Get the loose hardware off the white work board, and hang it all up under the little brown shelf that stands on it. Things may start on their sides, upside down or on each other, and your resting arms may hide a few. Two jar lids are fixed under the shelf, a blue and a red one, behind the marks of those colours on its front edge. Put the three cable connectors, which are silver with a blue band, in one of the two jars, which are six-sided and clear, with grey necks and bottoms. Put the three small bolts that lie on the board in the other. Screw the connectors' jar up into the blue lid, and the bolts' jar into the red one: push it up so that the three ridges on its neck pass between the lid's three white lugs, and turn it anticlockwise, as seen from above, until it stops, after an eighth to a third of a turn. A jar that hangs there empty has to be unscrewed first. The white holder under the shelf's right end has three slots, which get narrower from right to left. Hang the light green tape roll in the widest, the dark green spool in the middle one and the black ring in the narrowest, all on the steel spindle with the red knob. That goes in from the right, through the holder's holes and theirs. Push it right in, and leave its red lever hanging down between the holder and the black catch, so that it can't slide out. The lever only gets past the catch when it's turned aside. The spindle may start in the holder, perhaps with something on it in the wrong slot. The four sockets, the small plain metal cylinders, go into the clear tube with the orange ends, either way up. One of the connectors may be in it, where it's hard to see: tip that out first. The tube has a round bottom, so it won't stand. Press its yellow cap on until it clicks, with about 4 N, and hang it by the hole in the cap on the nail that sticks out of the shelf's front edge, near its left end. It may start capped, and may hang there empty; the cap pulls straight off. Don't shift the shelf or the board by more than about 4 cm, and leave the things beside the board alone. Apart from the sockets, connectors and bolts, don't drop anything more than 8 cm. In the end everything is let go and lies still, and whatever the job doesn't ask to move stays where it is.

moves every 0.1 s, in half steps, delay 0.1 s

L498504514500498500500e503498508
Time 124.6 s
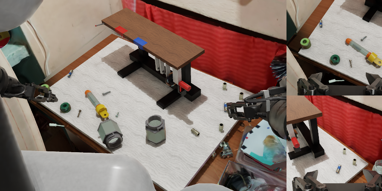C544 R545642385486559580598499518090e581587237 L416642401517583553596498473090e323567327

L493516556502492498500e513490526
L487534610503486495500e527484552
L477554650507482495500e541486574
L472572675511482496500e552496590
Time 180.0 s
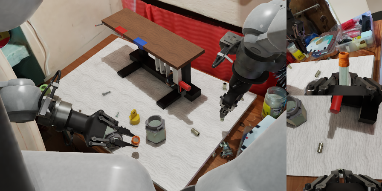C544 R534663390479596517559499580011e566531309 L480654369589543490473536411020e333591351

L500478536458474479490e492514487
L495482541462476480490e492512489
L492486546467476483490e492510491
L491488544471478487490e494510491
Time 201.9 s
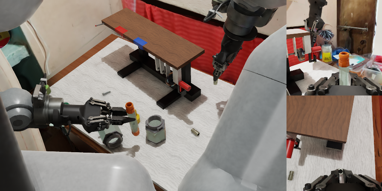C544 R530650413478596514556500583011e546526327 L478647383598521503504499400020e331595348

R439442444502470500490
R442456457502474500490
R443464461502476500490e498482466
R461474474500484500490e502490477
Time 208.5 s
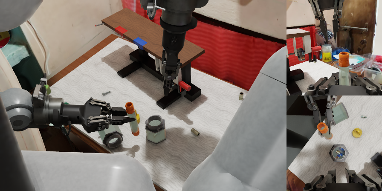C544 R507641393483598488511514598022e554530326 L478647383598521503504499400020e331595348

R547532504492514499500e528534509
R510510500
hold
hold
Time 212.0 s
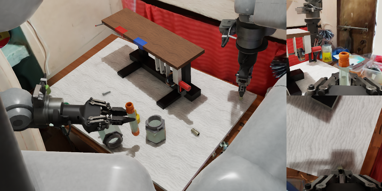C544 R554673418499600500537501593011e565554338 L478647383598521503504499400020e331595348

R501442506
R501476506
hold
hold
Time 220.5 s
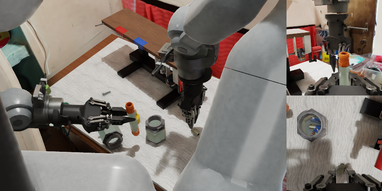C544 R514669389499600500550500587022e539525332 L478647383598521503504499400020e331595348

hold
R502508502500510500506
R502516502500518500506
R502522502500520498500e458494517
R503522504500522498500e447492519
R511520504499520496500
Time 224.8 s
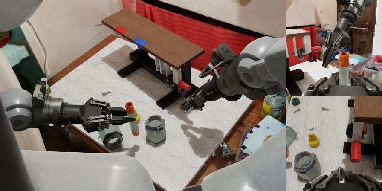C544 R504657399442568544565506576011e576542305 L478647383598521503504499400020e331595348

R431414490541496552490e581616415
R432404483541496552490e566618422
R439402478537496548490e549614431
R451408476533498541490e534604441
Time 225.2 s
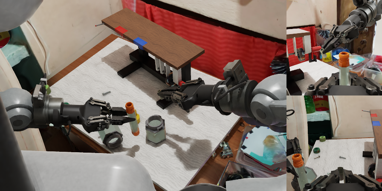C544 R490638396422529556559504580011e589563290 L478647383598521503504499400020e331595348

R461418476528498534490e522586453
R474436480521498527490e515566467
R486462488513498516490e507542481
R495486495505500505490e503520491
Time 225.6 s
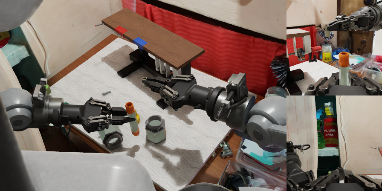C544 R484625393418505557557502582011e593576283 L478647383598521503504499400020e331595348

R498496498
hold
hold
hold
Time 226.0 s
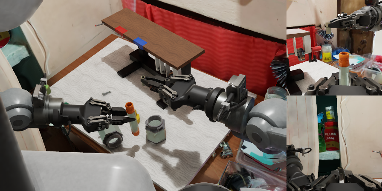C544 R484624392418505557558501582011e593578282 L478647383598521503504499400020e331595348

R495504497e502508500
R479514485e503518504
R463524472503502504490e503530506
R455526463503502506490e505538503
R458526459501504506490e504538497
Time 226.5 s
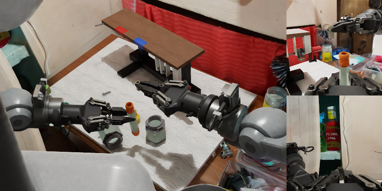C544 R478628388419503559559499581011e594582282 L478647383598521503504499400020e331595348

R470514465501504506490e503532493
R481508475501502506490e501520494
R494502491e500510498
R499504496
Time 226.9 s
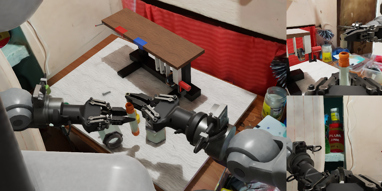C544 R474629384420499560560500580011e594586282 L478647383598521503504499400020e331595348

hold
hold
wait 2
R498504500
R496508501
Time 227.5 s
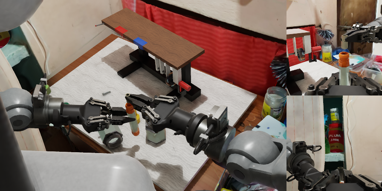C544 R474629384420499561561500580011e594586282 L478647383598521503504499400020e331595348

R498514500
R500514500e499500508
R500512502e500506502
R502510502
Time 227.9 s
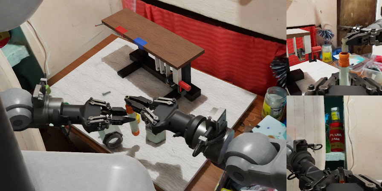C544 R473631383420499560560500580011e594585285 L478647383598521503504499400020e331595348

R502508502
R503506504
R503508504
R502510502
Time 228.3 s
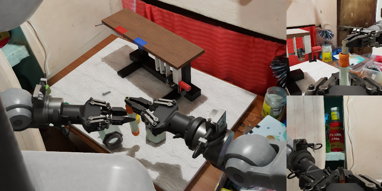C544 R473632383420498560560500580011e594585286 L478647383598521503504499400020e331595348

R502512502
R503514504
R503512504e500508498
R502512502e501510492
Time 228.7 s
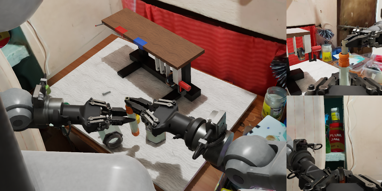C544 R473632384420498560560499580011e594585287 L478648383598521503504498400020e331595348

R502508500
hold
hold
hold
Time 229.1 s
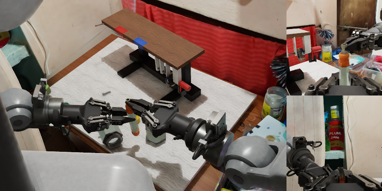C544 R473633384420499560560500580011e594586286 L478647383598521503504499400020e331595348

R502500502500500498514
R502500500500500498513
R500496502500500502510
R498496500
R500484500e501516471
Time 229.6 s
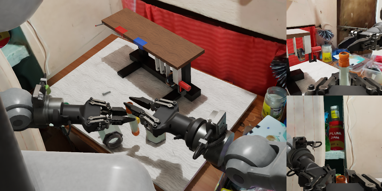C544 R473633384420499560560500580022e594587284 L478647383598521503504499400020e331595348

R502466502e501532445
R503464504
R505482503
hold
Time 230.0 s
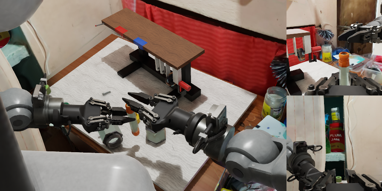C544 R473629384420499560560500580022e594590280 L478647383598521503504499400020e331595348

hold
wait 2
R501504506498502498500e500500500
R508514523489504494500e501496506
R515526540478508492500e500490512
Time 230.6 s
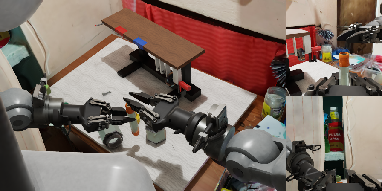C544 R474631386421504562562503579022e594589280 L478647383598521503504499400020e331595348

R521530549474508488500e499484520
R523532549467508485500e500480524
R521526539465506486500e500478524
R515514526468504489500e498478523
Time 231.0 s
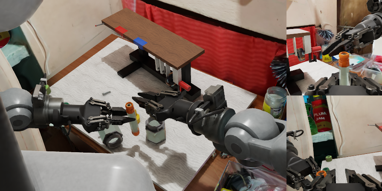C544 R479640394426527562567517573022e594587283 L478647383598521503504499400020e331595348

R509508515472502491500e498478521
R505502507479500494500e499482518
R503496504487500496500e498488513
R501496504e499494506
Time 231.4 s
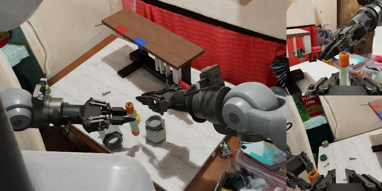C544 R480642394428540557568526568022e594584286 L478647383598521503504499400020e331595348

R501496504
hold
hold
hold
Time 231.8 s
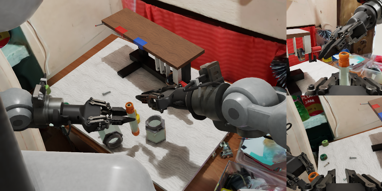C544 R480641395428541556568526568022e594582288 L478647383598521503504499400020e331595348

R501506504499498496500e500492510
R497520507494496491500e495474531
R493536509491494483500e490452557
R492552512489490473500e479434581
R490562514486488466500e466418599
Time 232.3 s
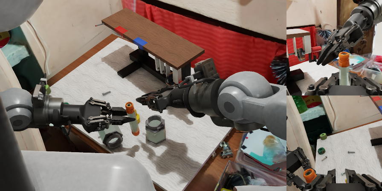C544 R479648396431551551568523569022e591575297 L478647383598521503504499400020e331595348

R489566516485486462500e450410612
R485564517487484460500e433406617
R487562517489484459500e419410616
R487556517491486459500e411418607
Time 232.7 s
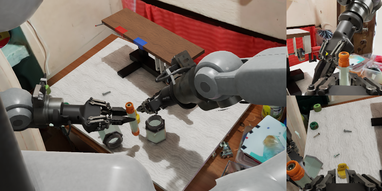C544 R478660400443573539567513573022e580559317 L478647383598521503504499400020e331595348

R488550514493486461500e409430593
R486538511497486468500e414444576
R488528510498490476500e428458555
R495518505499494484500e453476533
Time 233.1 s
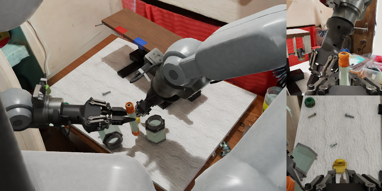C544 R475668402458585532563501578022e566548332 L478647383598521503504499400020e331595348

R498508502499498492500e478490514
hold
hold
hold
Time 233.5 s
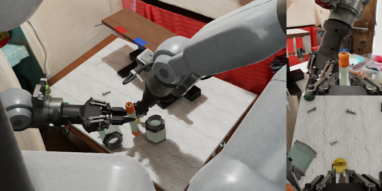C544 R475669402461587531562500578022e562546335 L478647383598521503504499400020e331595348

hold
R495510505502500500524
R491518508502500500524
R489524506500500500517
R487524508
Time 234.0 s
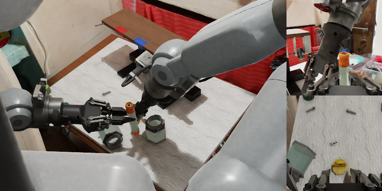C544 R474672403461586532562499578045e560547337 L478647383598521503504499400020e331595348

R487524508
R487524508
R493514505
R496506501
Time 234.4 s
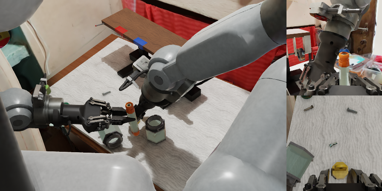C544 R472676405461586532562499578046e558549341 L478647383598521503504499400020e331595348

R498500500500500500473
R500500500500500500473
R500498502500500500482
R500500502500500500490
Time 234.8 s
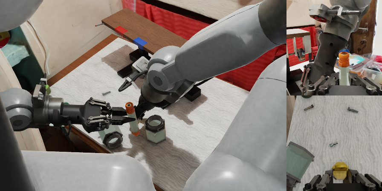C544 R472676405461586532562499578030e558549341 L478647383598521503504499400020e331595348

R500500500500500500490
R498500498500498500490
R498456498
R500412500
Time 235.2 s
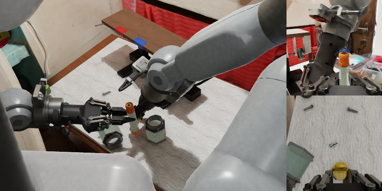C544 R472675404462587530562500579030e558547339 L478647383598521503504499400020e331595348

R497380509
R497380507e491426437
R497424507e487448460
R503472506
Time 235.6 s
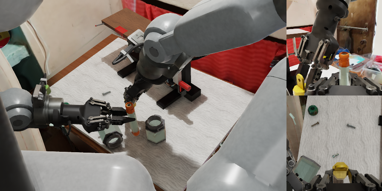C544 R471654405461586532562499579030e558538332 L478647383598521503504499400020e331595348

R504502497
R502502498
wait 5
R498496498500498502490e503500495
R489484496503492506490e505498491
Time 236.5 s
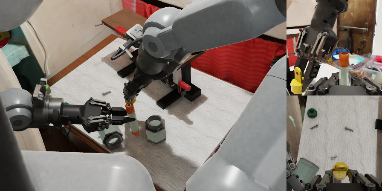C544 R472654405461586532561499579030e558536330 L478647383598521503504499400020e331595348

R479466496505482507490e507494484
R476450490506472509490e508490478
R475440486508466509490e511488472
R486438476507462507490e513488467
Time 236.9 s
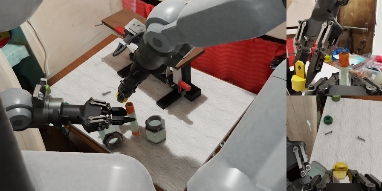C544 R466646401450583525544500590030e559534326 L478647383598521503504499400020e331595348

R497440462505458503490e512488465
R515448457504458497490e514488465
R526456453503460495490e512490465
R535464453501466494490e513492467
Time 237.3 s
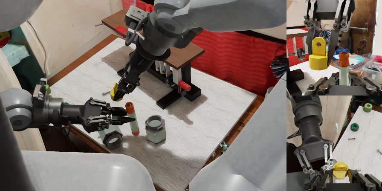C544 R467636390445583508513499599031e561532320 L478647383598521503504499400020e331595348

R540472461500472490490e511494472
R536480471501478492490e508496478
R522486486501486496490e506498487
R512492498e503500493
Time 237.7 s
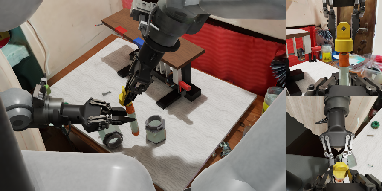C544 R474632382449586498496500600031e562531316 L478647383598521503504499400020e331595348

R505496503
hold
hold
hold
hold
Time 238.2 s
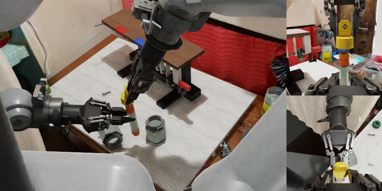C544 R474632383449586499496499600031e562531316 L478647383598521503504499400020e331595348

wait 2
R500504500
R500508500
R500512500500502498490
R500514498
R497514496
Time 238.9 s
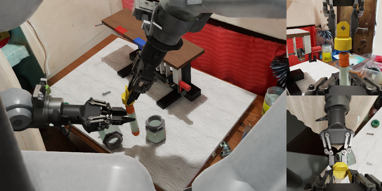C544 R475633383450587499497499600031e563531316 L478647383598521503504499400020e331595348

R497516496
R497516496
R499516496
R499516496
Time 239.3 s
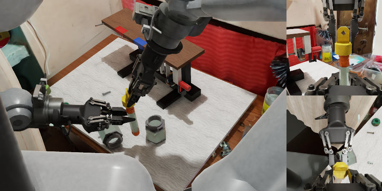C544 R475635383450587499497499600031e563532317 L478647383598521503504499400020e331595348

R499516496
R500516498
R500516498
R502518498
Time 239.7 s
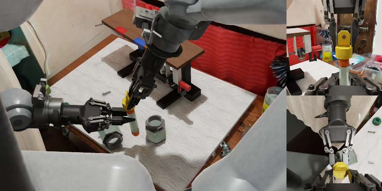C544 R474637383450586499497499600031e563532318 L478648383598521504504498400020e331595348

R502518498
R500514498
R500508498
R500506498
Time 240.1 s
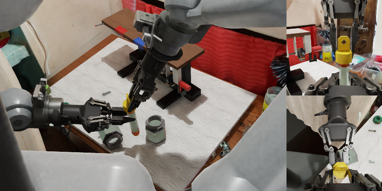C544 R474639383450586499497499600031e563533319 L478648383598521504504499400020e331595348

R500504498
R500504498
R500504498
R500504498
R500504498
R500504498
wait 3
R502502500500500500515
R502502500500500500515
R502500498500500500511
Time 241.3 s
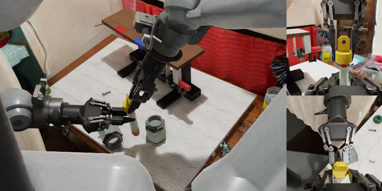C544 R475640383450587499497499600041e563533319 L478647383598520503504499400020e331595348

R500496500 L498506502
R523454502 L498506502
R545412504 L498504502
R533428517 L498504502
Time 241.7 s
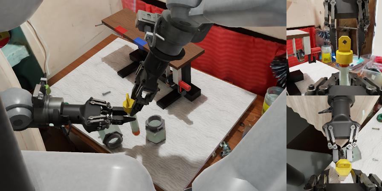C544 R479633381451587497496501600043e563532316 L478647383598521503503499400020e331595348

R511468514
R502494502
R500494502
R500494502
R500494502
R500494502
R500494502
R500494500
R500496500
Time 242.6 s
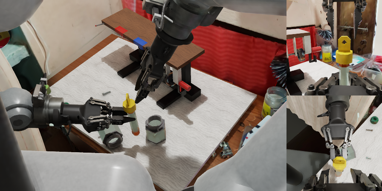C544 R480630383450587499497499600043e565531312 L478647383598521503504499400020e331595348

hold
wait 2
L496504525500496500490e503500504
L483512592498482502490e508498513
L461520675498464502490e516496522
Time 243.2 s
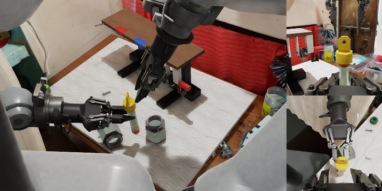C544 R480629383450587499497499600043e565531312 L477649390597521508509497400020e332594350

L434518743501450504490e523494528
L408510776501442504490e528492534
L388494777502438502490e530490533
L381480748506444499490e528490532
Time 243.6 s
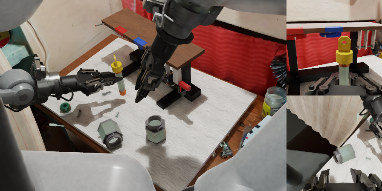C544 R480629383450587499497499600043e565531312 L461651442586523545547497412020e336593355

L393476693506456499490e524492524
L427480620504472499490e515494516
L470488548502488500490e505498507
L496494511
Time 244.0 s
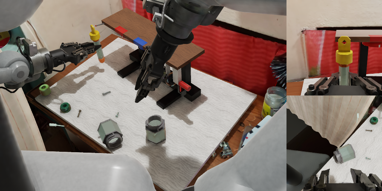C544 R480629383450587499497499600043e565531312 L446648469575521563565499424020e340592359

L502496500
L502496500
L502496500
L502496500
L502496500
L502496500
L502496500
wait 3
L504500501
L509500505498500502490
L511502506
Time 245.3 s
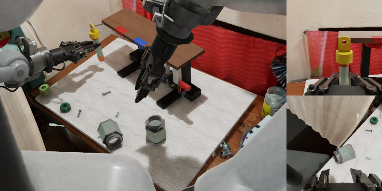C544 R480629383450587499497499600043e565531312 L447648469575522563565499424020e340592359

L508498509498500502490
L504500510
L506500509
L506502509
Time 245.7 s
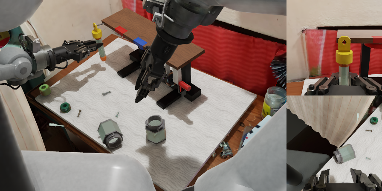C544 R480629383450587499497499600043e565531312 L448648470575523562564499424020e342592361

L506504509
L506504509
L508504509
L508504509
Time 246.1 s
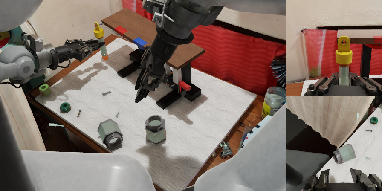C544 R480629383450587499497499600043e565531312 L450648472575523562564499424020e344592362

L505504507
L503504506
L503504508e510492508
L506504509e512492510
